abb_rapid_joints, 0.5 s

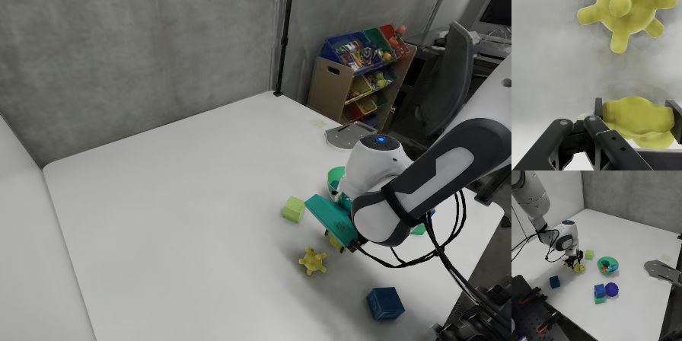R joints 20 40 -3 -126 9 165 98, 509 138 47, 0 0 -100, 100 2 0, 60. Camera 281 543 655, 65 -38 -67, -47 -88 4
MoveAbsJ [19.6,40.0,-3.1,-125.7,8.7,165.2,98.3], vmax, fine, tool0;
g_MoveTo 59.7;

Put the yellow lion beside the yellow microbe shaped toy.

MoveAbsJ [19.6,40.0,-3.1,-125.8,8.7,165.4,98.2], vmax, fine, tool0;
g_MoveTo 88.0;
